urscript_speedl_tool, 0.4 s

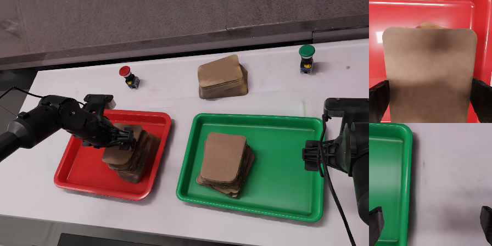R 124 586 232, 7 93 35, 98 0 -19, 99. L -383 621 355, 4 99 15, 97 0 -24, 84. Camera 716, -27 82 51, 95 31 0

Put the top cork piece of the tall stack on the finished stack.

speedl(in_tool([0.000, 0.000, 0.000, 0.00, 0.00, 0.00]), a=5) # right
rq_move(0) # right
speedl(in_tool([0.000, 0.001, 0.000, 0.00, 0.00, 0.00]), a=5) # left
rq_move(58) # left
